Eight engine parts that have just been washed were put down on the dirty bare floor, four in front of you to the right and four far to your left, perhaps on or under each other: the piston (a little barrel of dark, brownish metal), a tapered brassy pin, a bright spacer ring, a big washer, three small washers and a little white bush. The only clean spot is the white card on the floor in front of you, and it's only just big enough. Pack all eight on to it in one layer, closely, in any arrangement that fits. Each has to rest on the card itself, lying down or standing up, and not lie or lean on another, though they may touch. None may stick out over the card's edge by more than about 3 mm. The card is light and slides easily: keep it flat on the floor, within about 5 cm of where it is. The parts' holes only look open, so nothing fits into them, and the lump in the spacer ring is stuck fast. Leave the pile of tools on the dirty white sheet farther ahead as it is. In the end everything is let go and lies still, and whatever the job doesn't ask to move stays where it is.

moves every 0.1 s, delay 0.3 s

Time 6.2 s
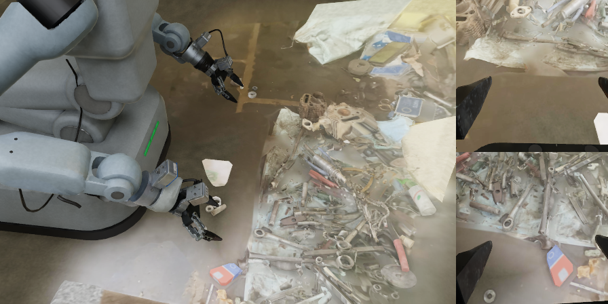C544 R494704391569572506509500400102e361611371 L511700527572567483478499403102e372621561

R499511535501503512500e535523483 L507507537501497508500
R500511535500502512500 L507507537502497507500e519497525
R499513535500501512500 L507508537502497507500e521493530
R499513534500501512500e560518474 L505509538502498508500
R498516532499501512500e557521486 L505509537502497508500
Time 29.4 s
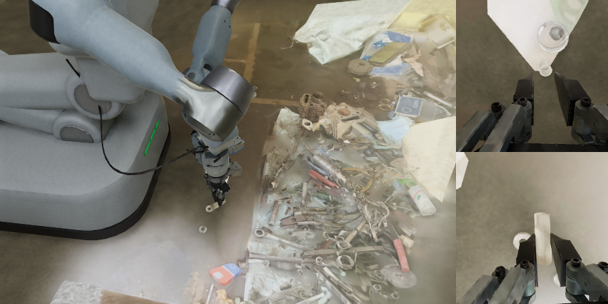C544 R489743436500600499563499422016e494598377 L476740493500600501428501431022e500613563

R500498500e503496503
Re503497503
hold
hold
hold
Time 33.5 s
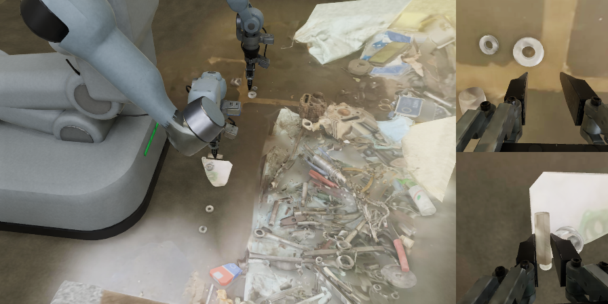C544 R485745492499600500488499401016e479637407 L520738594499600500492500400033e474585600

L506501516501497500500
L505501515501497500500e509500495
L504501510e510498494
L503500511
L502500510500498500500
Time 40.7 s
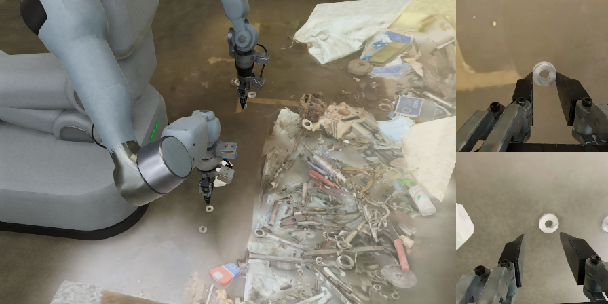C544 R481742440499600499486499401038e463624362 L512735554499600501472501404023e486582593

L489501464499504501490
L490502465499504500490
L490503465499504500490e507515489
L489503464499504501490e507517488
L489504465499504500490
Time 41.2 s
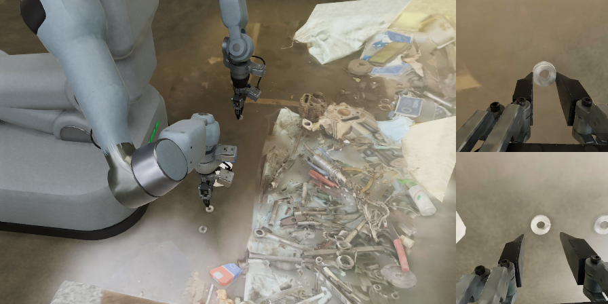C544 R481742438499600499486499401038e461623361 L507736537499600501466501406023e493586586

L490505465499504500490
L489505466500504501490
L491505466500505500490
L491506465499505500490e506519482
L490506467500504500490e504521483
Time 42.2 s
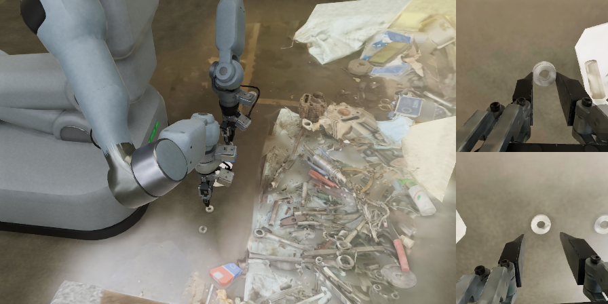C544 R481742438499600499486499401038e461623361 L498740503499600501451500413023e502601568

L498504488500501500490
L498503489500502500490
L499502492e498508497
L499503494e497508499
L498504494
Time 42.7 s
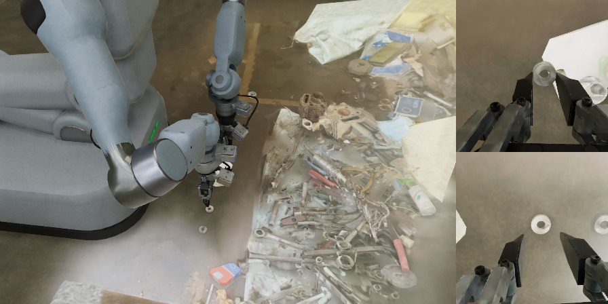C544 R481742438499600499486499401038e461623361 L495742494499600501447500415023e505606561

L499504494500501500490
L500503495
L501504497
L500505498
L500504498
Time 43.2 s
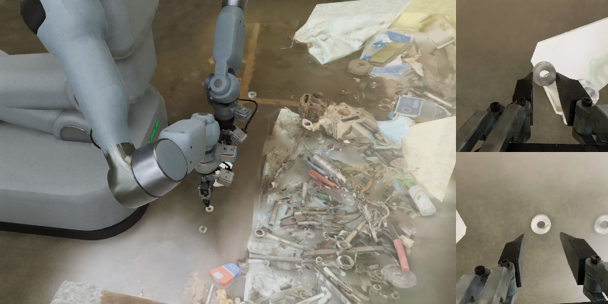C544 R481742438499600499486499401038e461623361 L494743491499600501446500416023e504608559

hold
hold
hold
hold
hold
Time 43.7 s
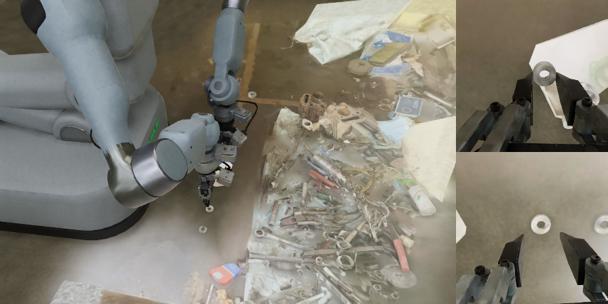C544 R481742438499600499486499401038e461624361 L495745490499600501446500416023e504609558

hold
R500508500 L501505500
R501515500 L501510501
R500518499 L500511502
R499517498 L500510502
R498514498 L499507501
R499512498 L500506502
R499509499 L500504502
R499507499 L499504502
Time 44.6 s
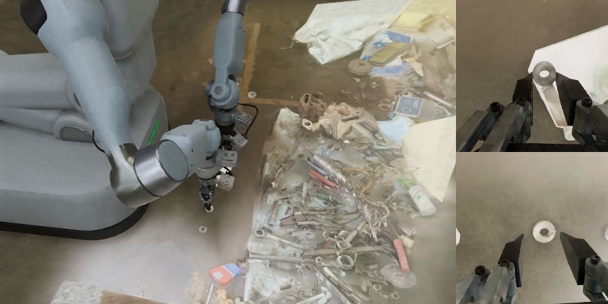C544 R481748438500600500486500401038e461626363 L495749490499600500446500416023e504611556

R499504499500500500476 L499502501500500500514
R499503499500500500476 L499501501500500500506
R499502499499500500483
R499502499499500501490 L499501502
R499502499500500501490 L499501502
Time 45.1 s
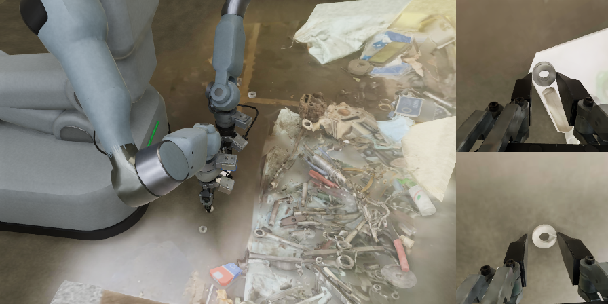C544 R481751438499600500486500401029e461627364 L495750490499600500446500416027e504612556

R499502499500500500490
R499502499
R499501499
R499501499
R499497499 L500495500
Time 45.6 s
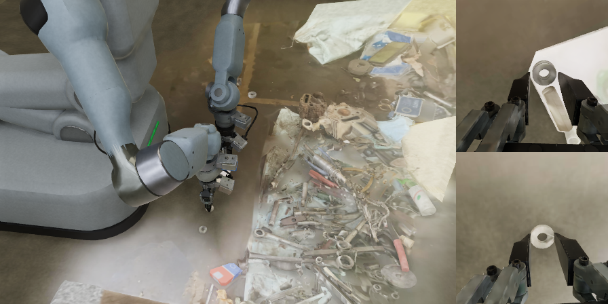C544 R481751438499600500486499401025e461627364 L495750490499600500446500416029e504612556

R499492499 L500490500
R500484500 L500483499
R501478501 L500480499
R502479501e494496493 L501478497e498493511
R502482501e493498494 L501479497e498494511
R500490502 L500487496
R499496502 L499495497
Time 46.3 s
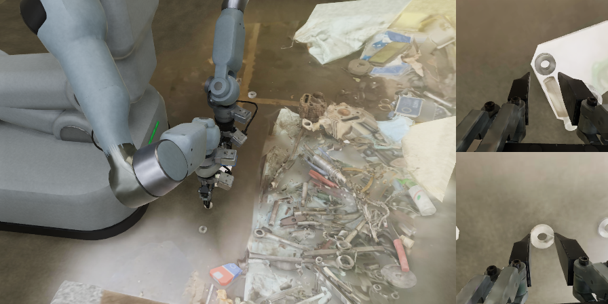C544 R481745438499600499486499401025e461625362 L495744491499600501446500416029e504609558

L500498499
hold
hold
hold
hold
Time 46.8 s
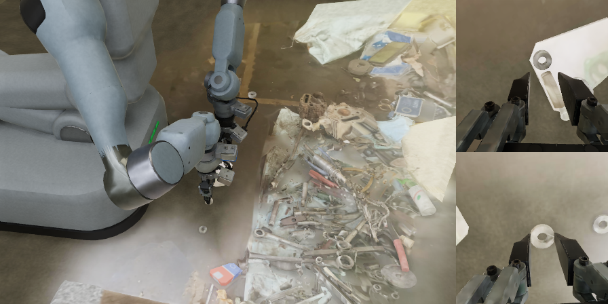C544 R481741438499600499486499401025e460624361 L495740490499600501446500416029e503608561

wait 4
R502499510500498500490 L502499510500499500500
R505498519500496500490 L505498519500497500500
R508498529500493500490 L508497528500495500505
R510499530500492500490 L508497531500495500505
R510501532500493500490 L508497533500495500507
R510503530499494500490 L507497533500495500500
R509506530499494500490e510514527 L508497533500495500505
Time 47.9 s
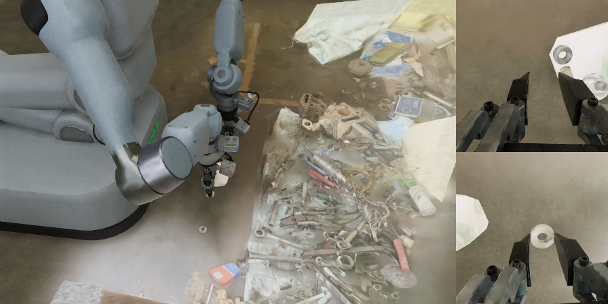C544 R482740447499600500493499400025e464627366 L497739498499600500450500413031e501605568

R509508529500494499490e508513527 L508498533500495500500e483492524
R507510522500496500490 L508498533501495500506e483492523
R506511516500496500490 L507499532500495500500
R504512508 L509499531500495500506
R502512504 L510499535501494500500
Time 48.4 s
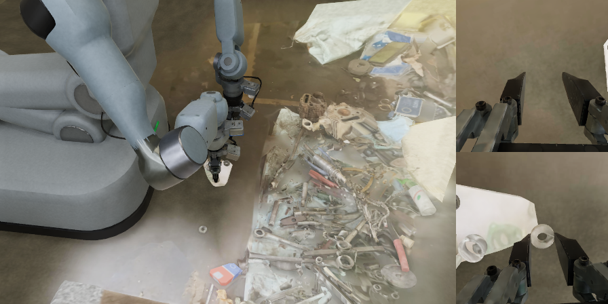C544 R486742463499600499504499400025e470633379 L502737516499600501459500409039e494598580

R500510501 L510499534500495500505
R500508500 L509500535500495500500
R500505500 L510500535501494500505
R500502500 L510501535501495500500
L510501534500495499500
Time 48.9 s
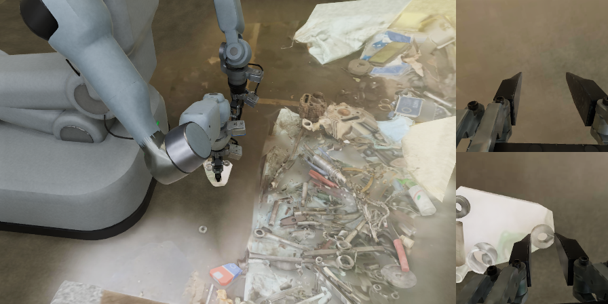C544 R488747466499600500507500400025e471635385 L506736532499600500467499406046e487593589

L509501536501494500500
L509501536501494500500
L511501535500495500500
L509502536500495500500
L510502537501494499500
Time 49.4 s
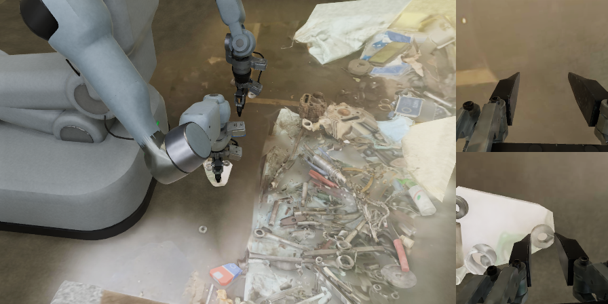C544 R488747466499600499507499400025e471635385 L510736548499600500476500403050e481589595

L509502537501495500500
L509502536501495500500
L510503536501494500500
L509503536501494500500
L509503537501495500500
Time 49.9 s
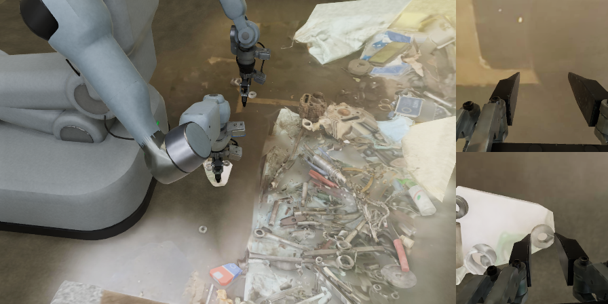C544 R488748466499600499507499400025e471635385 L515737565499600500485499401050e476586599

L508504538501495500500
L508504536501495500500
L506504531501495500500
L504503524501497500500
L502503519500498500500
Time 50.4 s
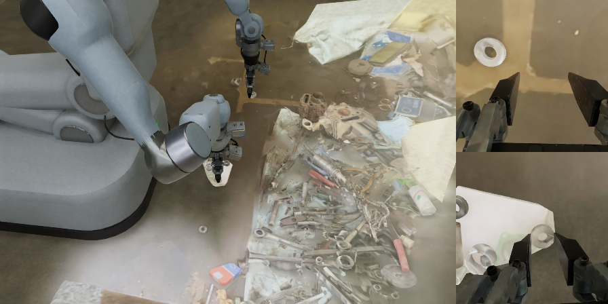C544 R488748466499600499507499400025e471635385 L520738581499600499495499400050e474585600

L502503516500498500500
L501503515501498501500e507499496
L501502510e508498496
L503501508
L503501508500499500500
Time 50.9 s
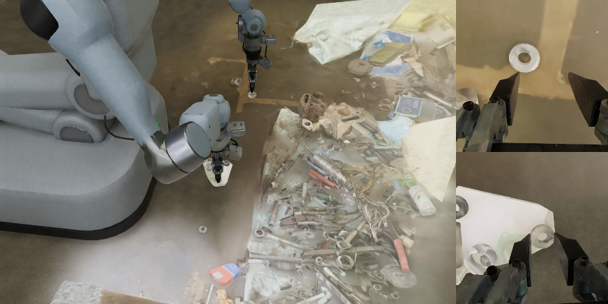C544 R488748466499600499507499400025e471635385 L522739592499600500500500400050e474586600

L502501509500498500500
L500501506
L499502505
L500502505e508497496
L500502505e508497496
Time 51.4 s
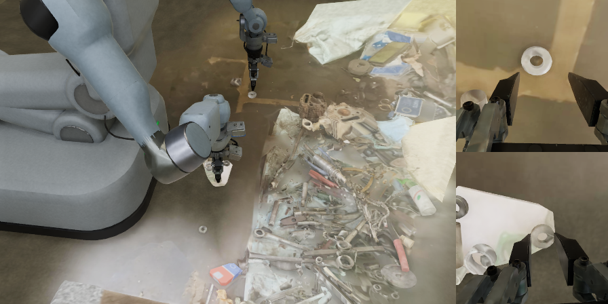C544 R488748466499600499507499400025e471635385 L523739595499600500502500400050e476586599

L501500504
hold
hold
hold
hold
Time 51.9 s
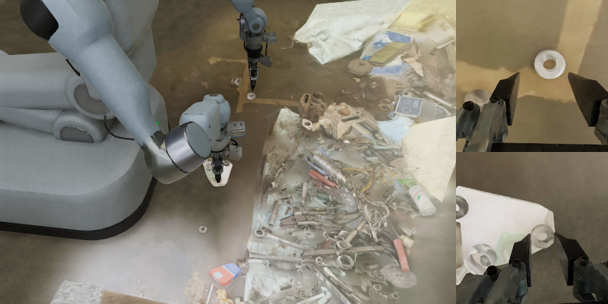C544 R488748466499600499507499400025e471635385 L523740597499600500503500400050e478585598

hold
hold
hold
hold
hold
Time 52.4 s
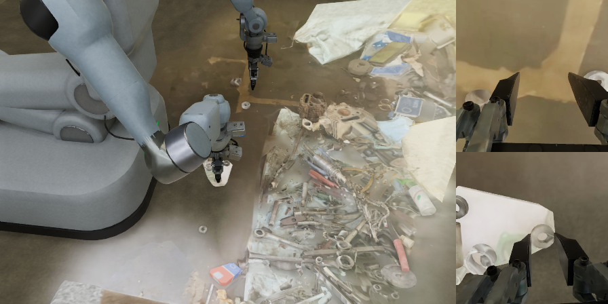C544 R488748466499600499507499400025e471635385 L523740597499600500503500400050e478585598

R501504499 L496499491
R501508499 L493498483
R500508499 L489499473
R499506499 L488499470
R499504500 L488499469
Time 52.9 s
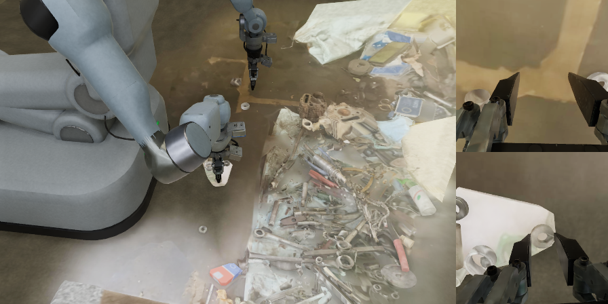C544 R488748467499600500507500400025e471635385 L522739595499600501502501400050e478585598

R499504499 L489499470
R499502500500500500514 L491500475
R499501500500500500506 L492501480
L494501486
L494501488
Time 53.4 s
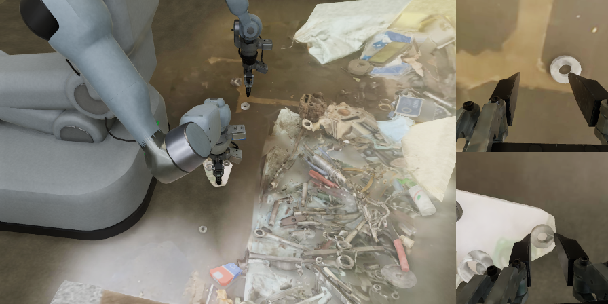C544 R488751466499600499507499400026e471636386 L517739582499600500502500400050e477584599

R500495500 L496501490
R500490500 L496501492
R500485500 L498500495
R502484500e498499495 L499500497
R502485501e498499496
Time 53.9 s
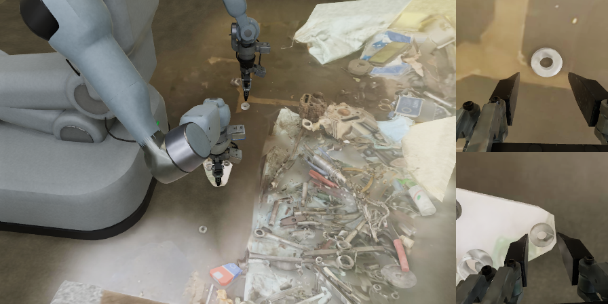C544 R487750466499600499507499400031e471636386 L515740577499600500502500400050e477584598

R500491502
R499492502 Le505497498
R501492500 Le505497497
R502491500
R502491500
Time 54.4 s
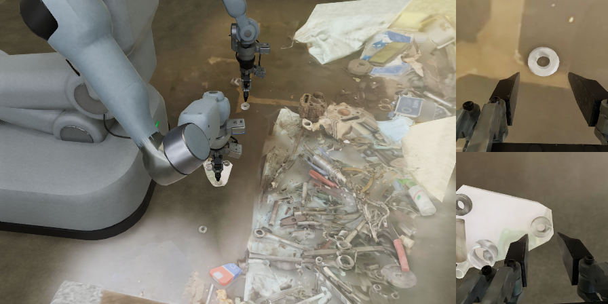C544 R487745466499600499507499400031e471635384 L515740576499600500503500400050e477584598

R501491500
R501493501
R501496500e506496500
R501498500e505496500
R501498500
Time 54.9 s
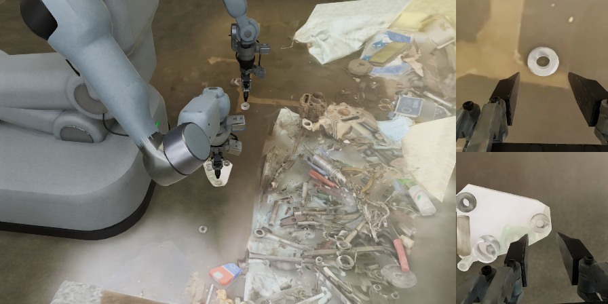C544 R487741466499600499507499400031e471634383 L515740576499600500502500400050e478584598

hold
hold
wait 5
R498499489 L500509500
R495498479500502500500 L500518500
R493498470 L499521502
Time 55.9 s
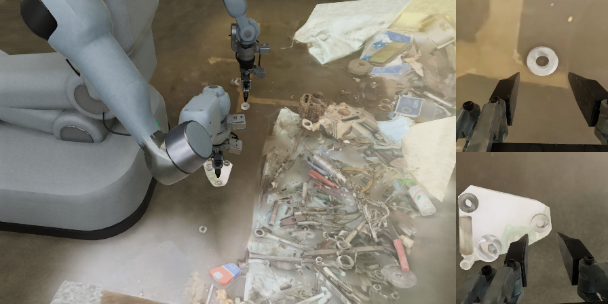C544 R488740466499600499507500400031e472633382 L515740576499600500502500400050e479584597

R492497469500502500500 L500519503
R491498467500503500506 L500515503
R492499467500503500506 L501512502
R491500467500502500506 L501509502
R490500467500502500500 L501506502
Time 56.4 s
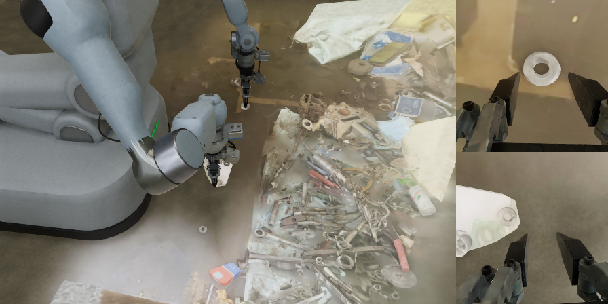C544 R485739454499600499504499400031e468629372 L515748575499600499502499400050e482589594

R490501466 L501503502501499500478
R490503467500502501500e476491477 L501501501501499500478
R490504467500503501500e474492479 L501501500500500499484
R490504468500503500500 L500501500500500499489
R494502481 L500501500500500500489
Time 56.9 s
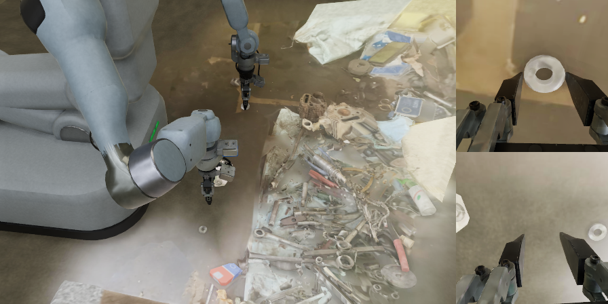C544 R481740436500600499500499400038e460622359 L514751575499600500503500400042e484591592

R495502486 L500495500500500500489
R494503484501501500500 L500489501
R495503485 L500491501
R496502492 L500490500
R498502496 L499487500
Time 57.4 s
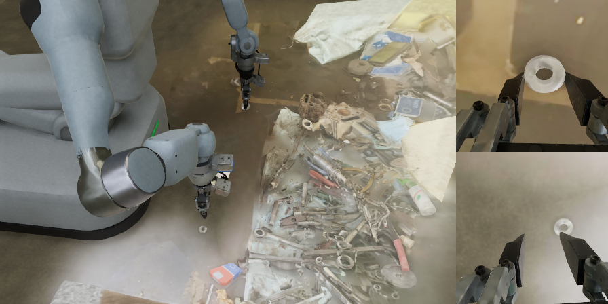C544 R479741424500600499496499400038e452619352 L515750575499600500503500400040e483590593

R497502494 L500486501
R497502494 L500489500
R498502495 L500491500
R498502496500501501500 L500492501
R498502497 L500492501
